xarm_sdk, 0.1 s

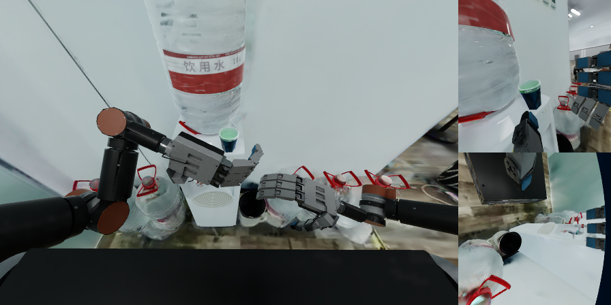R 369 -219 689, 10 34 -93, -75 -59 -30, 139, tips -102 -34 150, -161 -197 129, -134 -218 126, -104 -235 124. L 465 26 923, 93 -31 -22, -27 -94 20, 110, tips -104 45 145, -138 176 141, -108 191 140, -76 201 139. Base. Head 0 48. Camera 129 -1 1292, 67 0 -74, 0 -100 0
right.set_servo_cartesian([368.6, -219.0, 688.5, -162.4, 11.4, -48.0])
right.set_gripper_position(834)
right.move_thumb(-102.4, -33.7, 149.5)
right.move_index(-161.2, -197.2, 129.5)
right.move_middle(-133.8, -217.6, 125.7)
right.move_ring(-103.8, -234.6, 124.0)
left.set_servo_cartesian([465.1, 26.4, 923.2, 137.4, -72.8, 25.5])
left.set_gripper_position(646)
left.move_thumb(-103.7, 44.8, 144.9)
left.move_index(-137.9, 175.8, 140.8)
left.move_middle(-108.2, 191.2, 140.0)
left.move_ring(-75.9, 201.5, 138.5)
base.move(0.0, 0.0, 0.0)
head.move(0.0, 47.9)

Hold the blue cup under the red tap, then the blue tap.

right.set_gripper_position(839)
right.move_index(-161.3, -197.3, 129.4)
right.move_middle(-134.0, -218.0, 125.5)
right.move_ring(-103.8, -234.7, 124.0)
left.set_servo_cartesian([464.8, 26.7, 923.1, 137.4, -72.8, 25.5])
left.set_gripper_position(668)
left.move_thumb(-103.1, 45.0, 144.9)
left.move_index(-137.5, 175.3, 140.9)
left.move_middle(-107.9, 190.7, 140.1)
left.move_ring(-75.7, 201.0, 138.6)
